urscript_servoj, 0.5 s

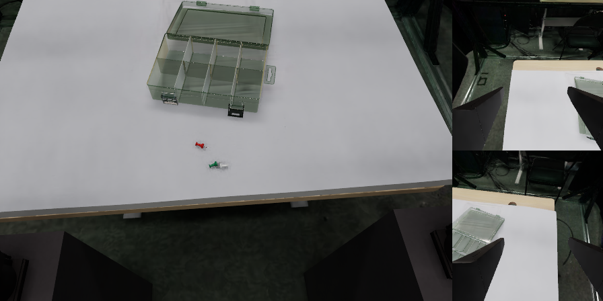R joints 8 75 75 -46 0 -1, 357 -262 252, 69 10 -72, 14 -99 0, 86. L joints 1 70 75 -43 0 1, 357 315 289, 78 1 -62, 1 -100 0, 86. Camera -67 17 454, 49 -3 -87, -7 -100 0
servoj([0.1314, 1.3009, 1.3036, -0.8068, -0.0026, -0.0096]) # right
rq_move(0) # right
servoj([0.0172, 1.2231, 1.3059, -0.7535, 0.0085, 0.0093]) # left
rq_move(0) # left

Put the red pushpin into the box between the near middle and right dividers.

servoj([0.6093, 1.5958, 1.3565, -0.9763, -0.0006, -0.0766]) # right
